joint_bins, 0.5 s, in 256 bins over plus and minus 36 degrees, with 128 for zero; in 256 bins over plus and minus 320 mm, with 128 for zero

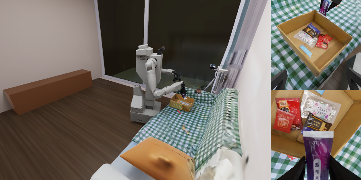R joints -17 -29 36 106 57 -26 85, 528 -100 227, 25 14 -96, 94 21 27, 35. L joints -16 48 -3 -122 24 34 47, 427 193 322, 33 -75 -57, -88 -46 9, 89. Torso joints -508. Base. Camera 314 -1975 1154, -26 86 -43, 96 29 0

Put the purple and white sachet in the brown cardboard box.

111 143 163 84 120 145 112 83 128 128 128 128 128 128 128 252 128 128 128 128
